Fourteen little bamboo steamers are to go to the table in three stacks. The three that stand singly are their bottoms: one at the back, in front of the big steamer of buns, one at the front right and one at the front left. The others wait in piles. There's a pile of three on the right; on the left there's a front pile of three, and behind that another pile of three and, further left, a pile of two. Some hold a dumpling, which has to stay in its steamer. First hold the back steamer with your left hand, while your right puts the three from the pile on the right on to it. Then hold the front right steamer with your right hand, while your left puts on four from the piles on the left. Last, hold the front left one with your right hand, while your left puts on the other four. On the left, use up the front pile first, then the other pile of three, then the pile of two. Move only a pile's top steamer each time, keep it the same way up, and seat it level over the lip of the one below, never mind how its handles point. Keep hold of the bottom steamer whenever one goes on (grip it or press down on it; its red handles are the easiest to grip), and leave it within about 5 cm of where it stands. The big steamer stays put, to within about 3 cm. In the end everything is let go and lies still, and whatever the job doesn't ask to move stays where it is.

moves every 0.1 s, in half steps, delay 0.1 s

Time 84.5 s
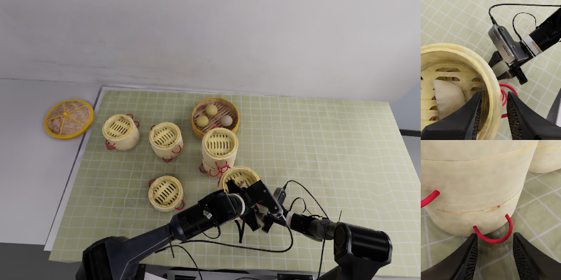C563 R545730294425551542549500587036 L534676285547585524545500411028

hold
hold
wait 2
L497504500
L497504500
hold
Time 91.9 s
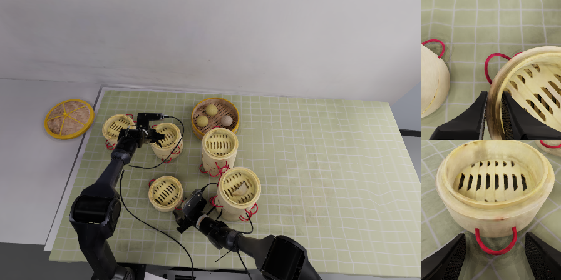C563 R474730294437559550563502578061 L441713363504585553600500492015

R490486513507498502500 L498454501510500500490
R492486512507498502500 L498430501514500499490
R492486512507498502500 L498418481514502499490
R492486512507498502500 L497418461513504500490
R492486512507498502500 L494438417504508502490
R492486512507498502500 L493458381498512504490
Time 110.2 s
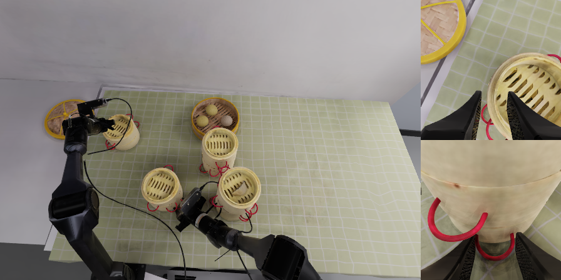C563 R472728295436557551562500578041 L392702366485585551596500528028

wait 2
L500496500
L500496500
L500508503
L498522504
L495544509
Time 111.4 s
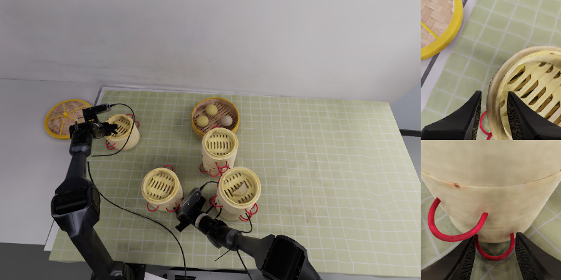C563 R472728295436557551562500578041 L391712368485585551596500529015

L498506501500500500486
L500506500499500498486
L498506501497500500486
L498496501500500500490
L498484501503500500490
L498462501507500502490
L500440503511500504490
L513420487511504504490
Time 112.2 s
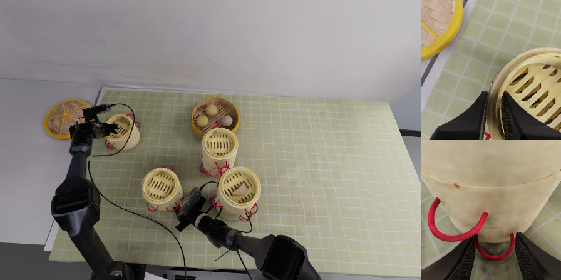C563 R472728295436557551562500578041 L391711368484584552596500529015

L527408473511506504490
L554412440504514502490
L575420418498522501490
L588428402497526500490
L594432397496528498490
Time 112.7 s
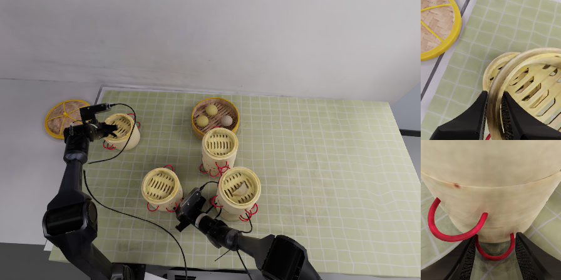C563 R472728295436557551562500578041 L401695356487583555598502520015

L597436394497528497490
L598440393499528498490
L597446392499528498490
L596450390497528497490
L597454389500528497490
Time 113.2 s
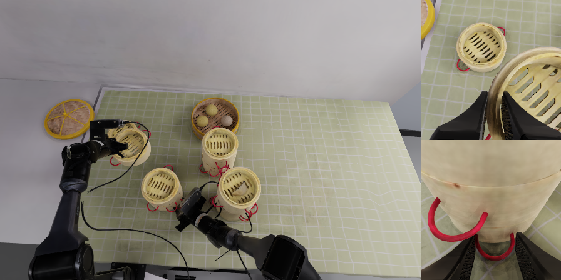C563 R472728295436557551562500578041 L420684334498584554600502500015

L597456389502530496490
L592462398507528496490
L586466409512526495490
L572482427512522495490
L563494441512520495490
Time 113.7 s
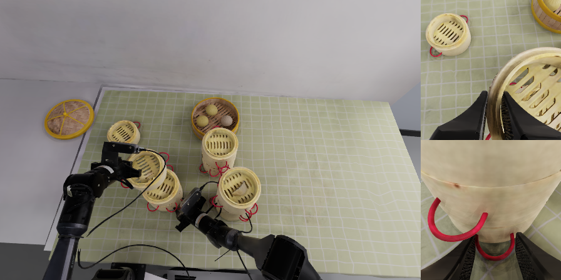C563 R472728295436557551562500578041 L438677313510582557598502481015

L545516466505512496490
L533528486500508500490
L518526500
L511520504500502500490
L505510506
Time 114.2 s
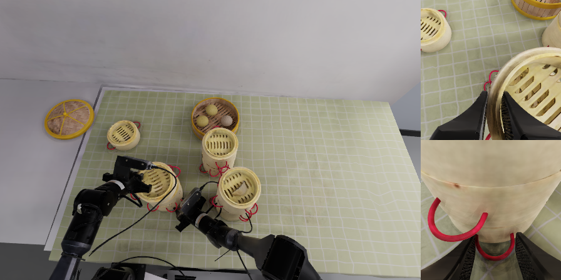C563 R472728295436557551562500578041 L445682308514582556597502474015

L504502505
L504500505
L504500505
L504498505
L502498506
L502498506
L502498506
L502498506
L502498506
L502498506
L504496505
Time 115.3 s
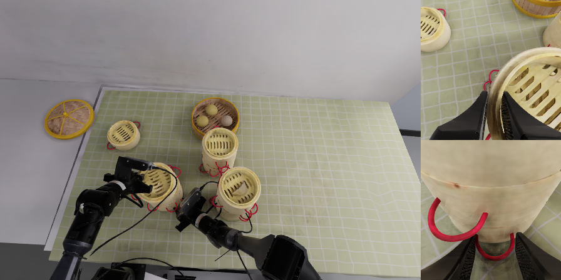C563 R472728295436557551562500578041 L445683308514582556597502474015

L503496503
L503496503
L503496503
L504500505
L504504507499500498490
L505510509497500500490
L505514509494500499490
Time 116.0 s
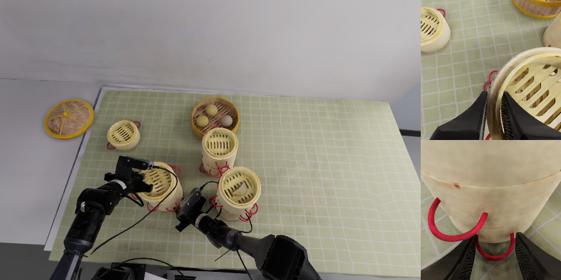C563 R472728295436557551562500578041 L445684309514582555597501474015

L506520511493500501490
L506526511490500500490
L504516507494500499514
L502506506497500500514
L503498503500500500511
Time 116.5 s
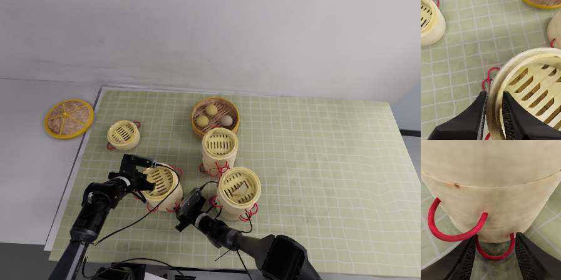C563 R472728295436557551562500578041 L445688310513585551596501474027

hold
hold
hold
hold
hold
hold
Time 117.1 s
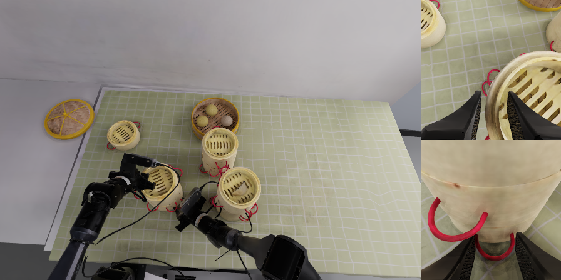C563 R472728295436557551562500578041 L446688311513585551597501474028

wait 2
L499490498503500500500
L499482498507500499500
L499458498514500499500
L499436498523500497500
L492428506526498497500
L488432510525496495500
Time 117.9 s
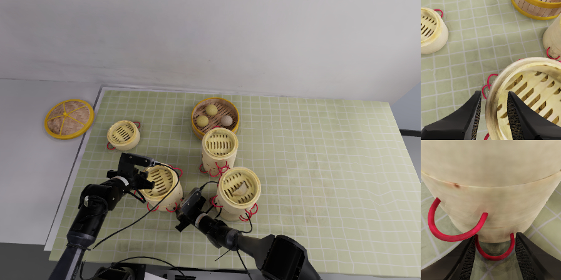C563 R472728295436557551562500578041 L446682311515580558597501474028

L465458534517490499500
L447480552510484500500
L426508574503478500500
L413530590497474500500
L404542600493472498500
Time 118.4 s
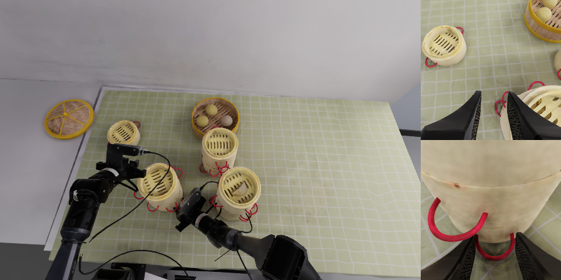C563 R472728295436557551562500578041 L435679322507578563599502487028

L399546604492474499500
L398548602492474499500
L396550601493474498500
L397552598493474498500
L395554596493474498500
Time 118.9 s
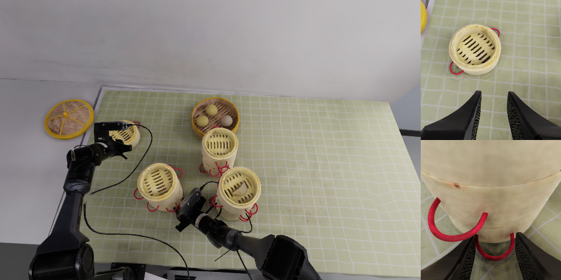C563 R472728295436557551562500578041 L415691344497583556600500505028

L397556592494474499500
L399556585494474499500
L414558571494478499500
L426560558496480498500
L449556539497484500500
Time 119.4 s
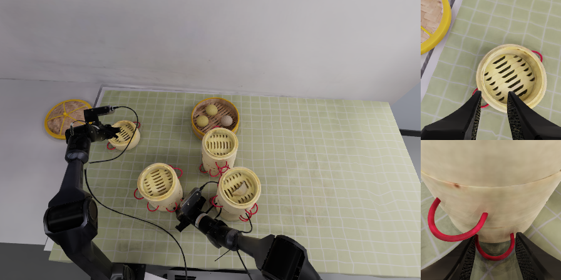C563 R472728295436557551562500578041 L397705362489585552598499522028

L466554525498488501500
L480536517501492502500
L485522513504494502500
L489504509504496502500
L491496505
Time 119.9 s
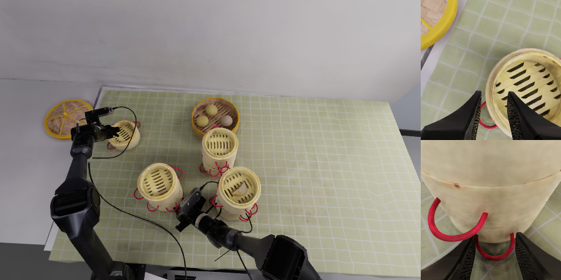C563 R472728295436557551562500578041 L393714365486586549596499528028

L491494502
L491492502
L491492502
L493492501
L493494501
L493494501
L493494501
L492494499
L490494500
L493494501
L496494501
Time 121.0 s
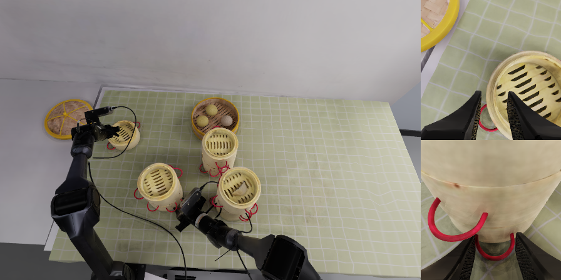C563 R472728295436557551562500578041 L393714366486585550596500528028

L496494501
L496494501
L496494501
L496494501
L494496499
L496496498
L497496500
L497496500
L497496500
L497496500
L497496500
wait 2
L497510503
L497524505
L495546509
L495568509
L497564505
L497550503
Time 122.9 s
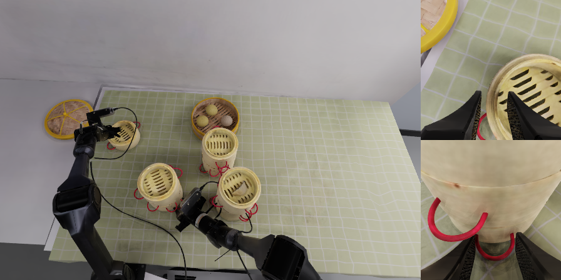C563 R472728295436557551562500578041 L392721368485585551596500528028

L497528500498498501472
L499514498500498500472
L500510497499498498486
L503510497499500498486
L503510497499500498487
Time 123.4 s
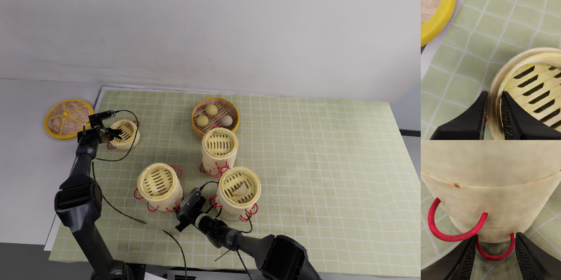C563 R472728295436557551562500578041 L391723368485585551596500529015

L502498499500500500490
L502488499503500500490
L501466502507500502490
L501444504510500502490
L512416493513502503490
L522394479511506501490
L543382452504512499490
L561382429497516497490
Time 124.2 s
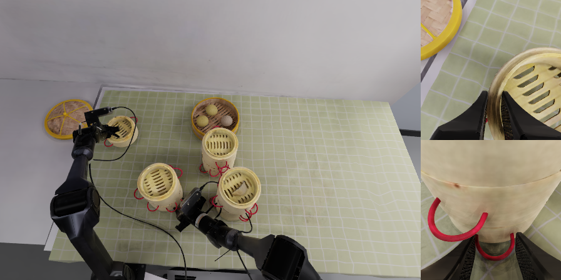C563 R472728295436557551562500578041 L392712367484582555596501528015

L572386415493520495490
L581390410495522494490
L584394407495524494490
L586398406496524493490
L588406402496526493490
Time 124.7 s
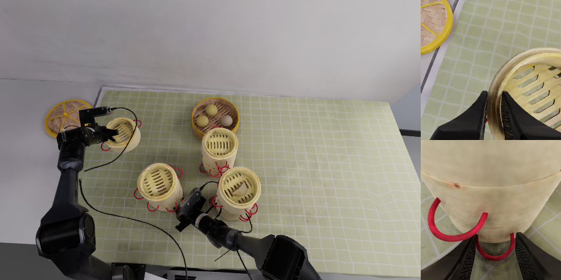C563 R472728295436557551562500578041 L406686348493584554599500513015

L590412398495526494490
L593422393496528495490
L597432389495528497490
L602442388500528497490
L605450388504528499490
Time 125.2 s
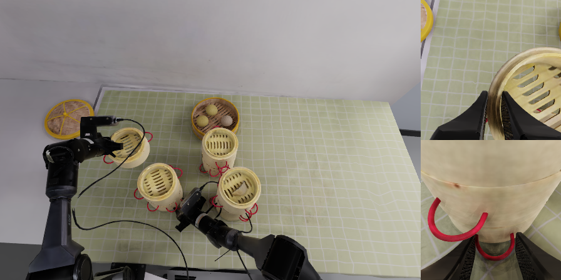C563 R472728295436557551562500578041 L423670327504584553600498496015

L597460397512526498490
L590470408514524499490
L574490426513520500490
L564504445512516498490
L546522470506512501490
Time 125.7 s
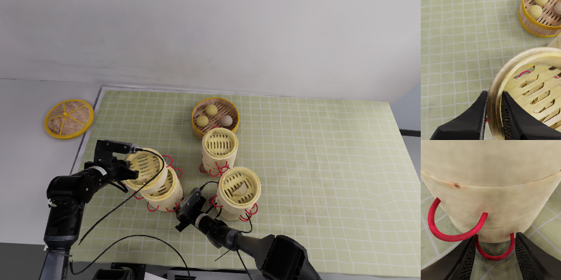C563 R472728295436557551562500578041 L441665309513580558598500478015

L532534489498508501490
L520530499497506503490
L513522500496502501490
L510512502
L507506502
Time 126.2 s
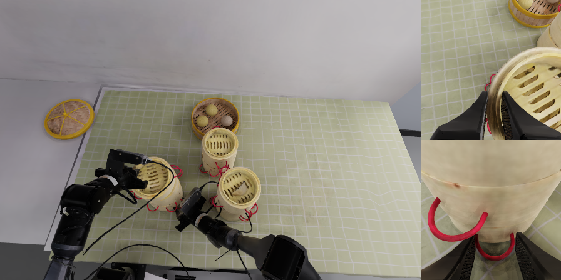C563 R472728295436557551562500578041 L444670307514581556597502474015

L505506503
L505504503
L505504503
L505504503
L505504503
L505504503
L504502502
hold
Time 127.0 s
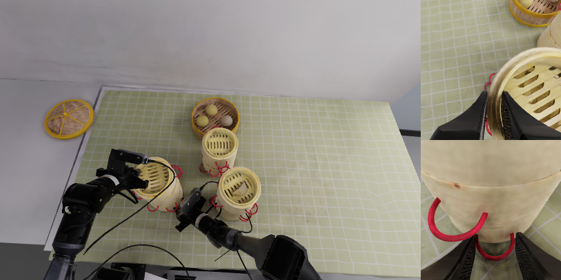C563 R472728295436557551562500578041 L445671308514582556597501475015

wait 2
L504504502
L504508505497502500490
L504514507
L504518507496502501490
L503522510493502501490
L503528510488502502490
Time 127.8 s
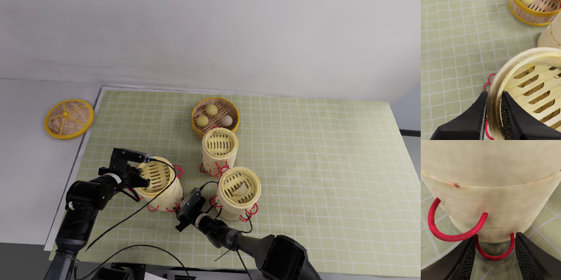C563 R472728295436557551562500578041 L445673309514583554597501475015

L502522506491502502515
L501510502496502501515
L502502499500502500511
hold
hold
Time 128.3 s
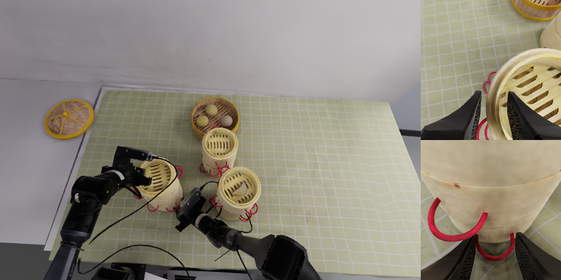C563 R472728295436557551562500578041 L445676310513585551597500475028

L502502496
L502502496
L502502496
L502502496
L502502496
L502502496
L502502496
L500502497
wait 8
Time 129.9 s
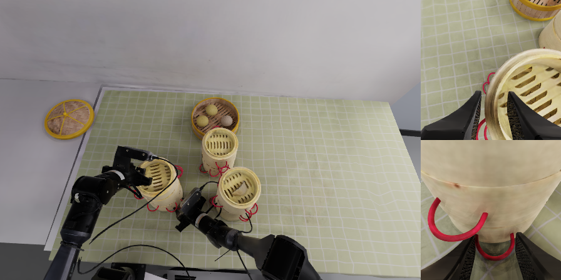C563 R472728295436557551562500578041 L446676310514585551597500474028

hold
R500500500500500500521 L499490498
R500500500500500500521 L500480500504500499500
R508496494500500500518 L499454498510500497500
R514494489 L499430498519500495500
R529484469 L495424478528500493500
R539470450 L489430462531498493500
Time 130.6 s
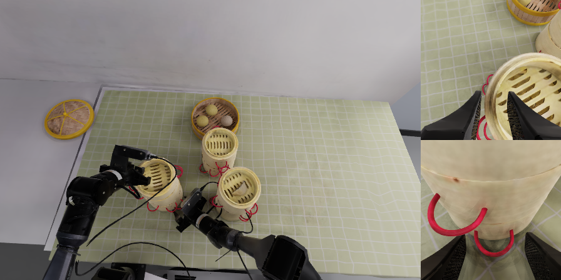C563 R475728294436558551563500578061 L446669309516581556596500474028

R535464445 L487446456529498494500
R525466443 L488458460526500494500
R517474458 L491470474522500495500
R511480470 L494476484516500497500
R507488484 L498482494512500498500
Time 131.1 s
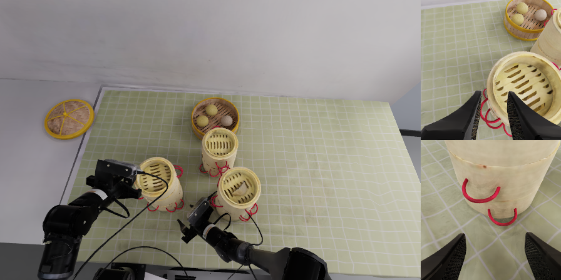C563 R479723285436558551563501578061 L443662301518572567596501473028

R505492491 L499488498509500498500
R503494495 L498490501506500498500
R503494495 L500490503
R503494495 L500490503
R503494495 L500490503
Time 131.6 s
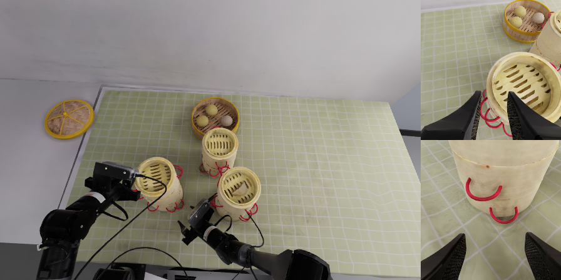C563 R480722284436558551563501578061 L444661300519571568596500473028

R503494495 L500490503
R503494495 L500490503
R502496496 L500490503
L500490503
L500490503
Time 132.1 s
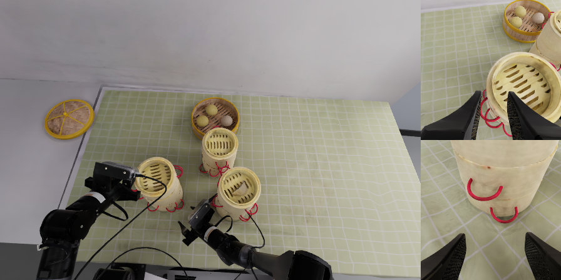C563 R480722284436557551563500578061 L444661300519571568596500473028

L498490501
L498490501
R495498491500498500500 L498490501
R490498482500496500500 L500490503
R479498462500490500500 L500490503
R471500446500484500500 L500490503
R470500442500484500500 L500490503
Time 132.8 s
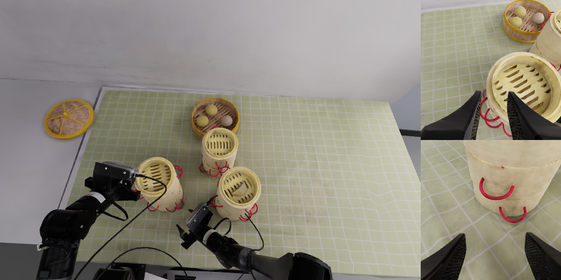C563 R477721279434557548559500581061 L444661301519571568596500473028

R473500445500484500500 L498490501
R480500460500488500500 L498492501
R487500475500492500500 L498492501
R491500486 L501492502
R495500494 L501492502
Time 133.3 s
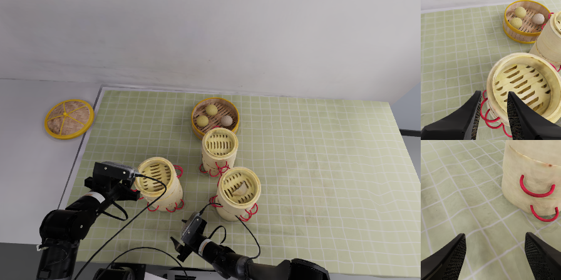C563 R473721271430557543553500585061 L443661301519571568596500473028

R497500497 L498492501
L498492501
L498494501
L500492500
L498492501
L498494501
L500494500
L500492500
L500494500
L498494501
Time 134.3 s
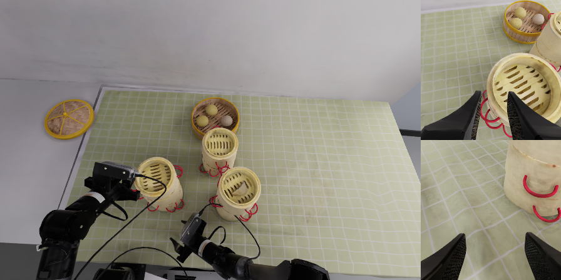C563 R473721271430557543552500585061 L443661301519571568596500473028

L498494501
L500494500
L501494502
L501494502
L498494501
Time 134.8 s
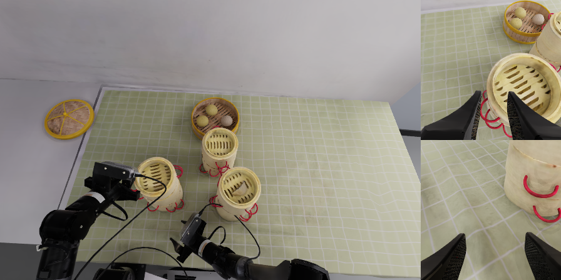C563 R473721270430557543552500585061 L443661301519570568596500473028

L498494501
L498494501
L498494501
L498494501
L498494501
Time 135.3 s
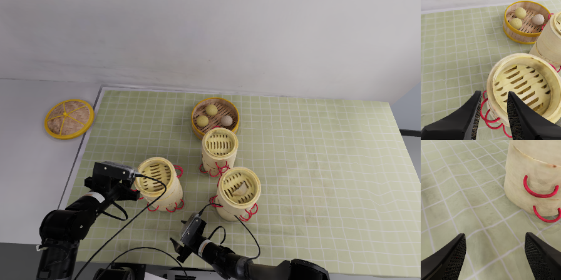C563 R473721270430557543552500585061 L443661301519570568596500473028

L498494501
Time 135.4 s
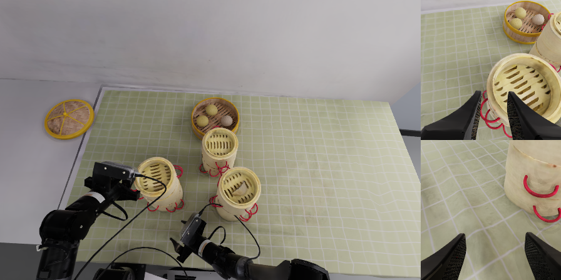C563 R473721270430557543552500585061 L443661301519570568596500473028

done
